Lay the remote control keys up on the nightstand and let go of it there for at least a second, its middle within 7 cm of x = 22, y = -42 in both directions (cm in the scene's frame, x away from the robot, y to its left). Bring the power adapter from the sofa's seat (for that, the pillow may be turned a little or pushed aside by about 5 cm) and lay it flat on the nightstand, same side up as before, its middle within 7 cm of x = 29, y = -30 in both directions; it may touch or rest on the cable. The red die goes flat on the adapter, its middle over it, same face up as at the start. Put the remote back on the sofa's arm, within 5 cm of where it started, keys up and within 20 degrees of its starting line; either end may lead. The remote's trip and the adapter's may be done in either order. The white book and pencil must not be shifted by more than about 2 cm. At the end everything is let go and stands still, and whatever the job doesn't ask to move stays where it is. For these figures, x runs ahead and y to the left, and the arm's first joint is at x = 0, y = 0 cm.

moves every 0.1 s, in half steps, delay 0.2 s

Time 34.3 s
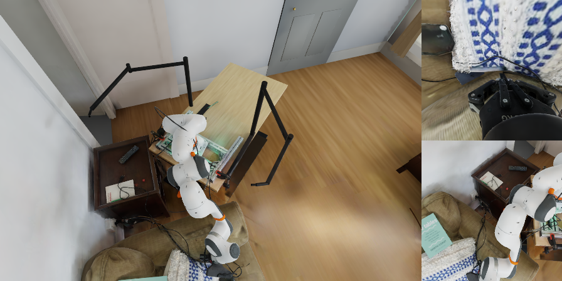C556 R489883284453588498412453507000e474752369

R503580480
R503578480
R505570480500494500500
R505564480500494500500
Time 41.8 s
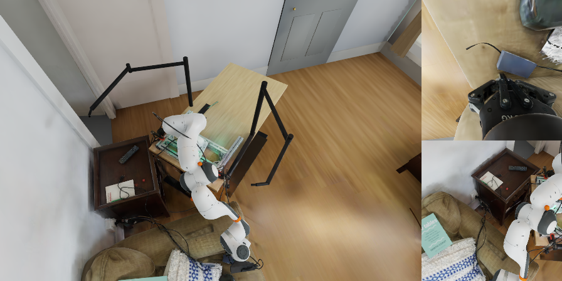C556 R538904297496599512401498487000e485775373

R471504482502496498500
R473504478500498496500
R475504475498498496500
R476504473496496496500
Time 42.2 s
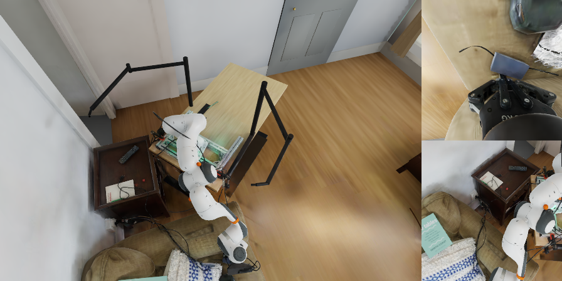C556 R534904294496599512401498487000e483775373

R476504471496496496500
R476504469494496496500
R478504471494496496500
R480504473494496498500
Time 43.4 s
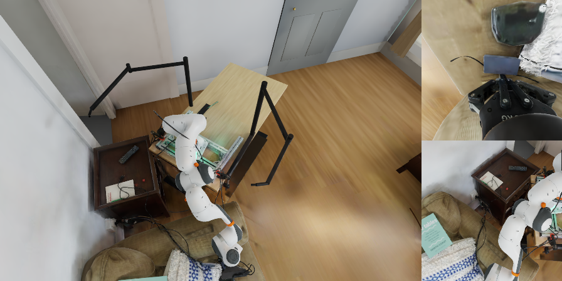C556 R527901287498600507401499488000e479773372

R512458471492570500500
R516474469488580497500
R513490477490586497514
R511496487494590498512
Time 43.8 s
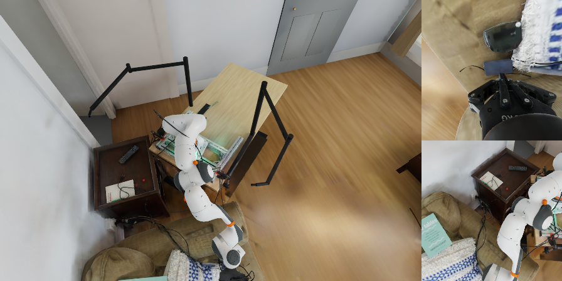C556 R528894282500600502401500517000e479769371

R510498493496592498522
R510498495498592498513e528488506
R510496495498592498525e530488506
R510494495498592498516
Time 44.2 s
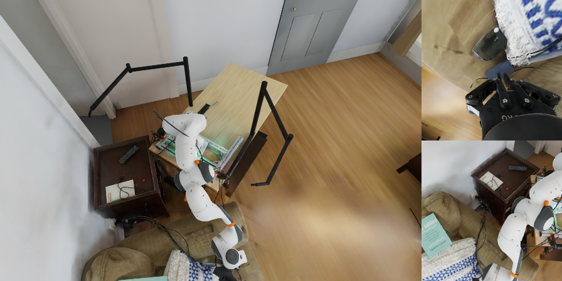C556 R529894279502600498420503560022e480768371

R510494497498592498525
R508496498498592498519
R508498500498588498520
R508498500498582498512
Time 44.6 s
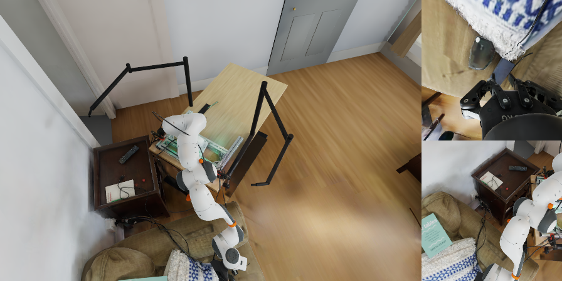C556 R530895278503600496457505590050e483768372

R510498503500562498513
R510496505500546500505
R510496505500526500500
R508494504500514500500
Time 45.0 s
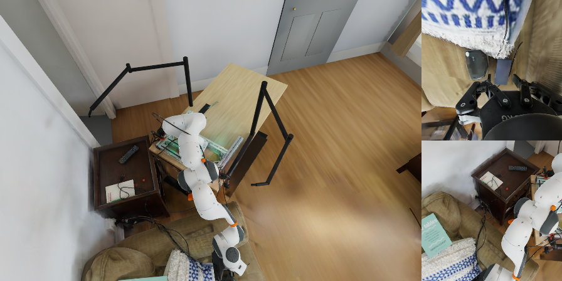C556 R530895278502600494492506599065e485767372

R508494504502506500500
R508494506
R510494507
R510494507
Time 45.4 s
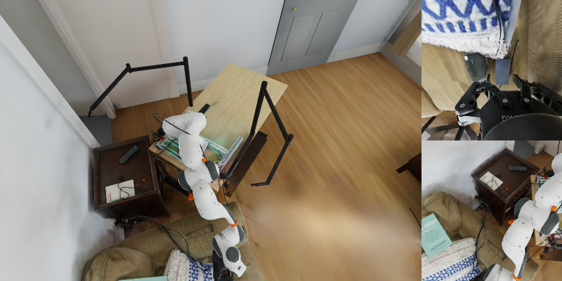C556 R530895278502600493498507600065e485767372

R508496506
R504496506
R500498506
R498500504
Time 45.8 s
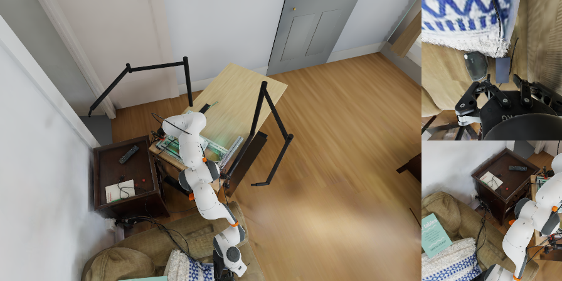C556 R531895278502600493498507600065e486767372

R496500504
hold
hold
hold
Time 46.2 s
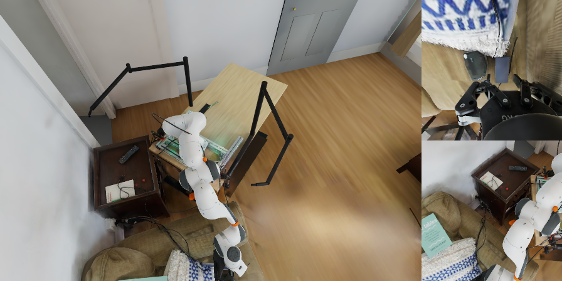C556 R531895278502600494498506600065e486766372

hold
hold
hold
R498510500502496500500
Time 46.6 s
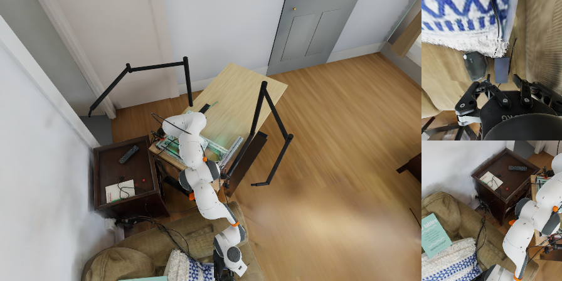C556 R531895278501600494498506600065e486766372

R496518502506490502500
R494530500506490500500
R498540494502490500500
R505552490500492498500
R509560488498494496500
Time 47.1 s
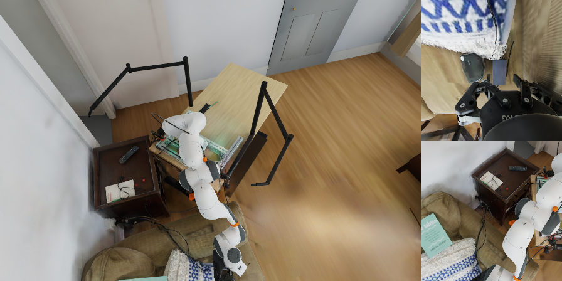C556 R529896280499600498496502600065e486768373

R511558487498494496500
R509554488498496496500
R507542490496496496500e507580526
R505530490496498494500e505560520
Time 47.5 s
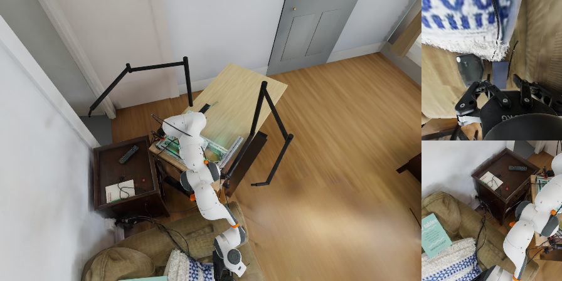C556 R529902280499600499494501600064e487775374

R502522492498498496492
R500518492498496496492
R501516490496496498494
R501514490496496498500
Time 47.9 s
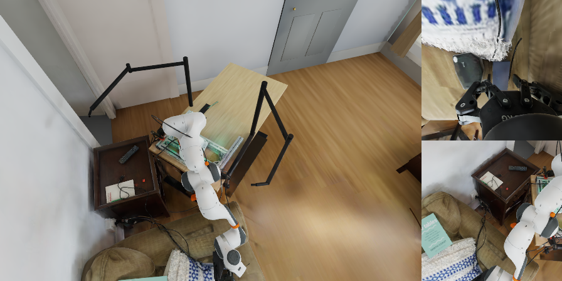C556 R529904280500600499495501600056e488780376

R501510488
R501506490
R501502490
R500498492
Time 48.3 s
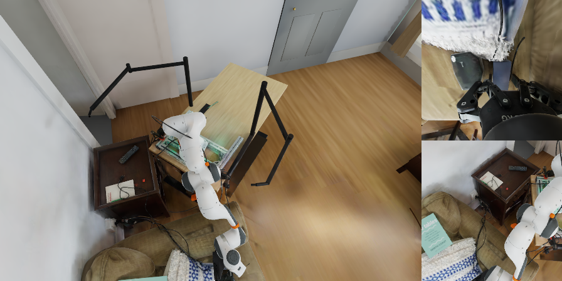C556 R530906280501600498493502600056e488783377

R500496494
R498494494
R498492496500500500494
R498492496500500500494
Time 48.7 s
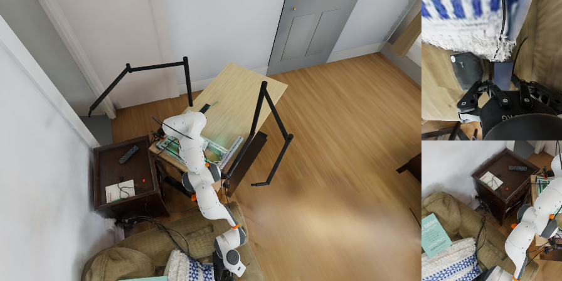C556 R530906279501600497493503600056e488785378

R500494498
R500496500
hold
hold
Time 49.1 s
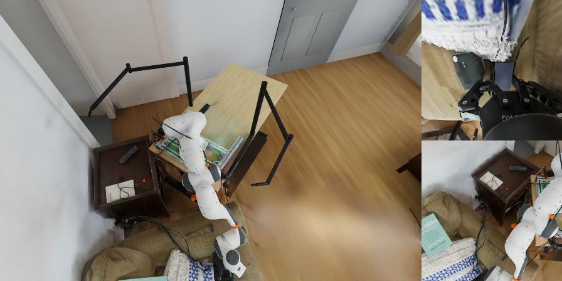C556 R530906279501600497493503600050e488785378

hold
hold
hold
hold
R500498502500500500495
R500498502500500500495
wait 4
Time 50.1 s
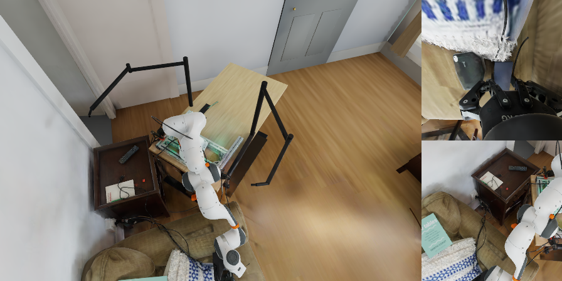C556 R530905279501600497493503600045e488784377

hold
hold
hold
R498502496
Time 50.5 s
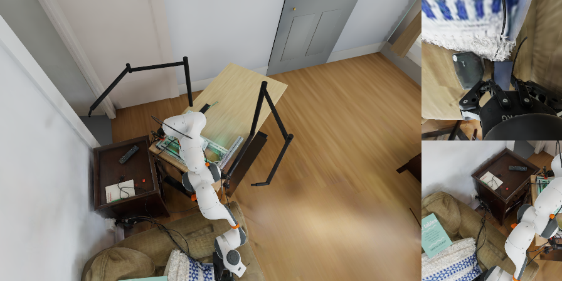C556 R530905279501600498493502600045e488783377

R498502496498502500460
R500500496498500500460
R500500496498500500460
R502500496498500500460
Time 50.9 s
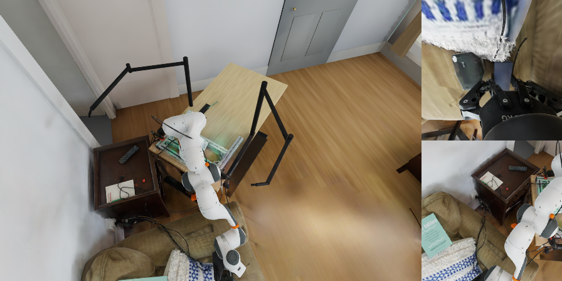C556 R529905279501600498493502600044e488783377

R500500496500500500460
R500500498
hold
hold
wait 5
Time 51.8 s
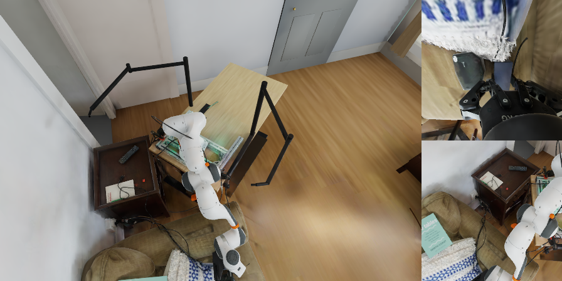C556 R529905279501600497493503600044e488783377

hold
R502500502
R504500502
R506500502
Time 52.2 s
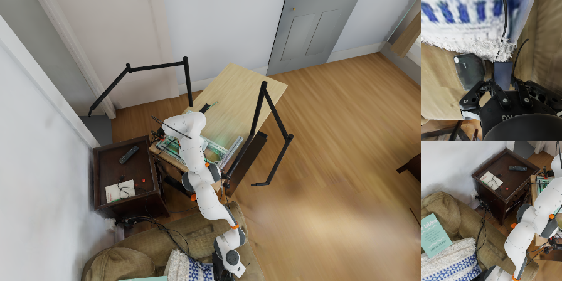C556 R529905278501600497493503600044e488784377

R506500502
R506500502
R504500502
hold
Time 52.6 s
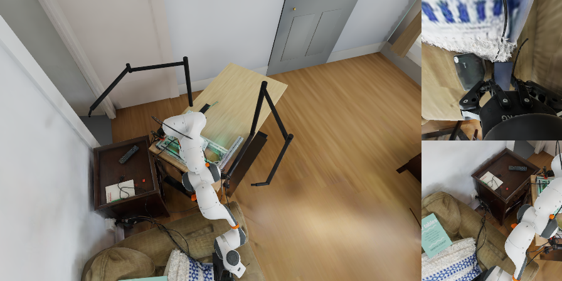C556 R529905279501600498493502600044e488784378

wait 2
R502488500
R504474500
R510436499
R516400499
R516352505
R507320514
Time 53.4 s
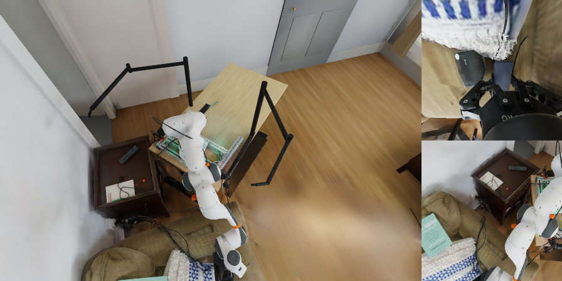C556 R532901278501600497492503600044e488778376

R492300530
R475294545506504504490
R452300563506504504490
R435306578508504504490
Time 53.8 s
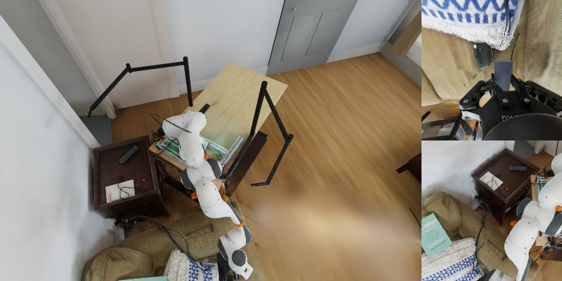C556 R537876275503600496491504600044e487756373

R404326601510514507490
R379342615510524507490
R350376632508538504490
R333404645506548502490
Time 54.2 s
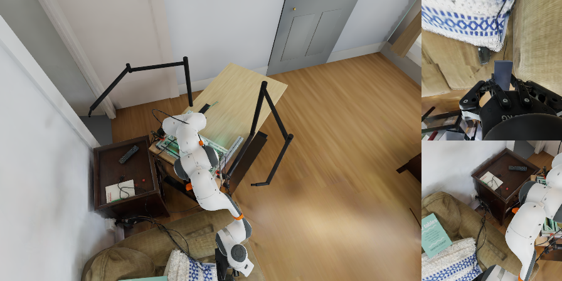C556 R530850279502600498494502600044e481729376

R321438648504554500490
R317462650500556500490
R315474646498556502490
R318478644498556502490
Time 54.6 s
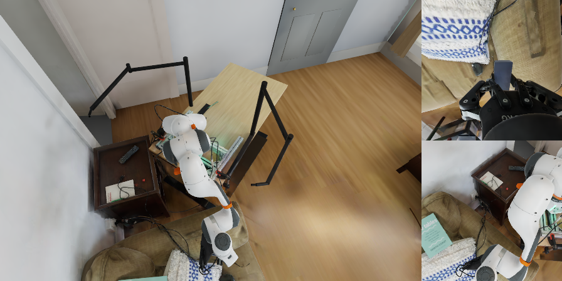C556 R508840294501600502515498599044e471709384

R322476640496556502490
R324474636496556502490
R326472634494556502490
R328472632494554500490
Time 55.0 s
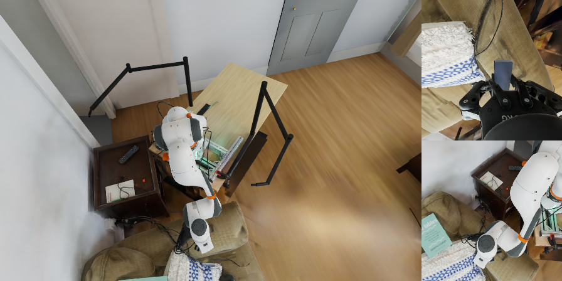C556 R482840310500600503538497592044e463697394

R332472631494554500490
R334474631494556502490
R338476633494554502490
R342478635494554502490
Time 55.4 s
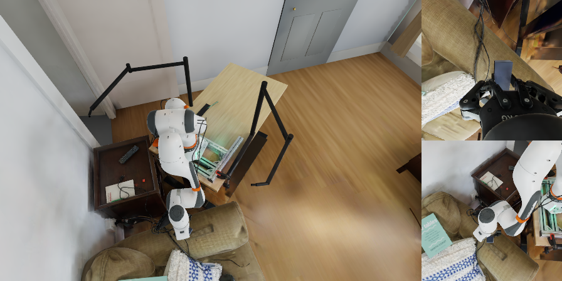C556 R457838325501600503559497580044e457689403

R350480640494556502490
R352484642494554502490
R359486646494554502490
R363490648494554502490
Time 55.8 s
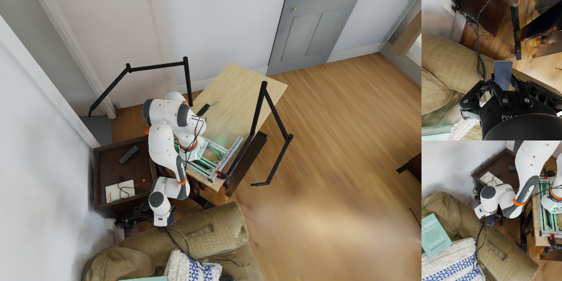C556 R433838341500600503578498563044e452685411

R369494651494552502490
R373496653494552502490
R381500657494552502490
R385502658494552502490
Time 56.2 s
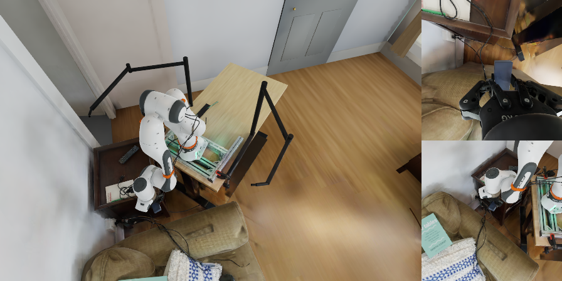C556 R411839360501600503591498541044e446683418

R391506662494552502490
R397508662494550504490
R400512665494550504490
R404516667496550504490
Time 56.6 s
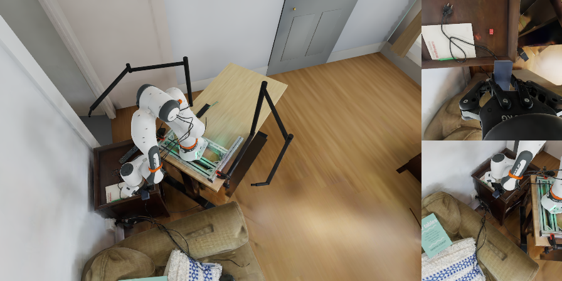C556 R392841382502600503598498518044e440682423

R404522667496550504490
R404526669498550504490
R407538659500550504490
R409546647500550504490
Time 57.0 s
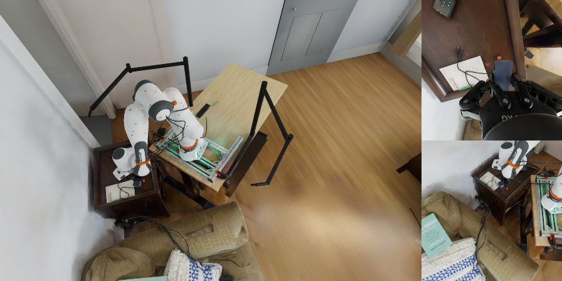C556 R377844404502600500600498494044e433684426

R421562626502546504490
R432574608502540504490
R449582585502534504490e401562516
R460584570502532504490e407564519
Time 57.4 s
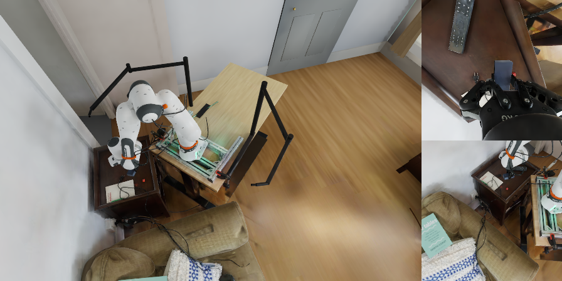C556 R364850423502600499596498472044e421689429

R475576551502524504490
R486564535502518504490
R495546524502512506490
R499532518502508506490
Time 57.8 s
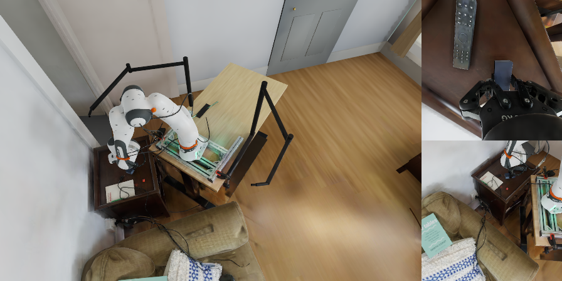C556 R359862430503600500593497463044e410697430

R499520520502506506490
R501512522502506506490
R501506524502506506490
R503506526502506504490
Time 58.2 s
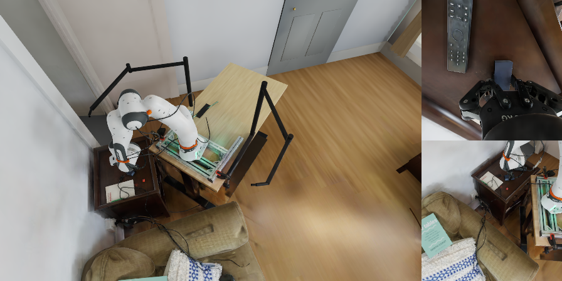C556 R358867429503600500592497462044e405702429

R505506526502506504490
R505506526502506504490
R505506526502506504490
R505506526502506504490
R505506526502506504490
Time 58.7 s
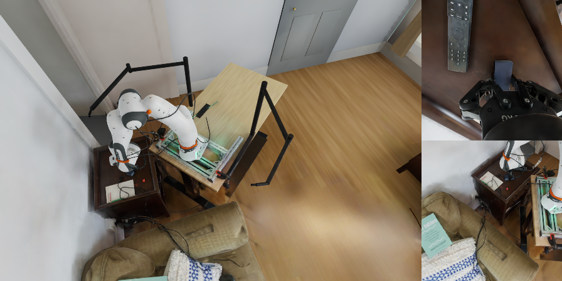C556 R358867429502600499592498462044e405702430

R505506526502506504490
R505506526504506504490
R505506526504506504490
R505506526504506504520
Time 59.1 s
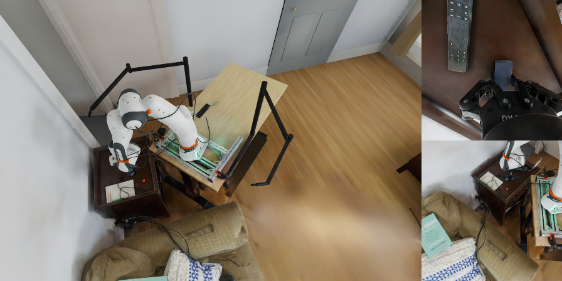C556 R358867429502600499592498462044e405702430

R507506524504504504520
R511506523502502502520
R511502517502502500513
R508494504
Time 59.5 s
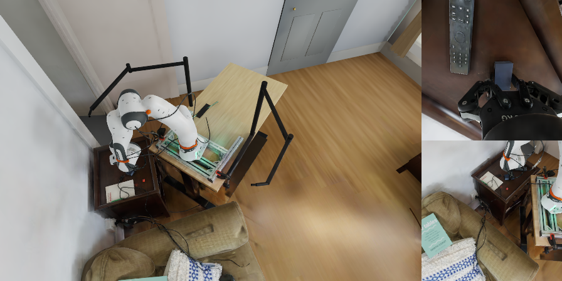C556 R358868432500600500592500460060e404703430

R502488496
R500488492
R500488492
R500488494
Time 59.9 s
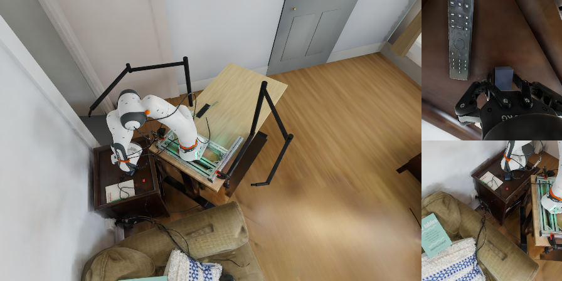C556 R359869433501600501591500459064e403703431

R502490496
R504494496
R504496498
R504488498
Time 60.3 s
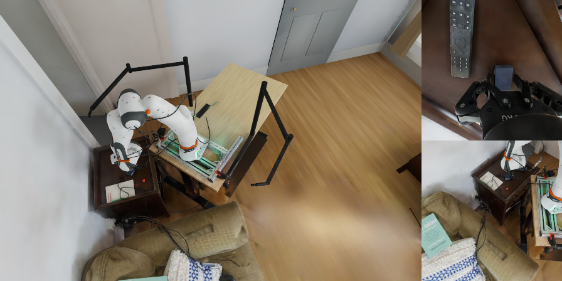C556 R358867432500600500591500460064e404702431

R502478500
R502448500
R504422500
R519416485498490498500
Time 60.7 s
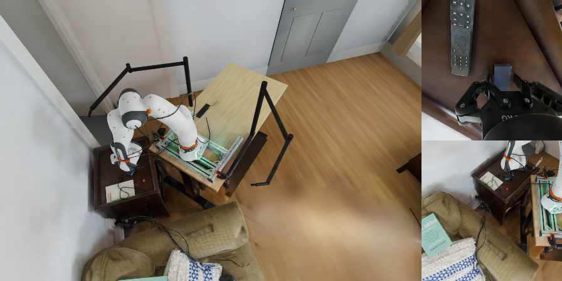C556 R358865432499600501592501460064e407700430

R534418472498478496500
R557444453500458496490
R571466444500442496490
R580484434502432496485
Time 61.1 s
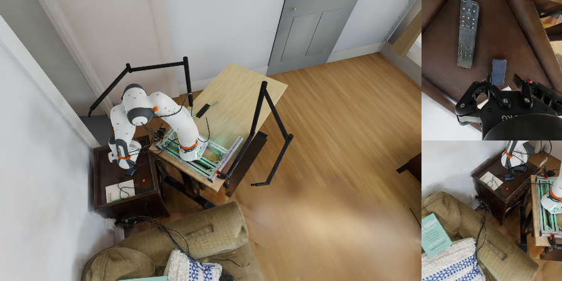C556 R361854428499600500595501468062e415693429

R580494432502428498493
R572502432500426500488
R566506434500424502494
R549524451500442502491
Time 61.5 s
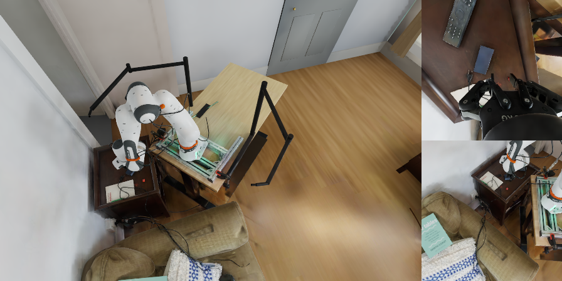C556 R373853417501600500600499502045e422689428

R534538464500458502495
R515542481500476502495
R502546492500486502500
R492538500500492502500
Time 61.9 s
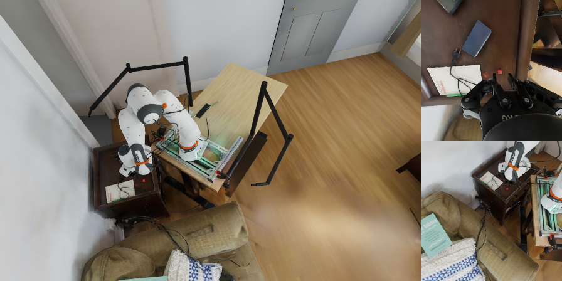C556 R382855409501600500597499526035e422689425

R488530501
R484522501
R482516497
R482514497
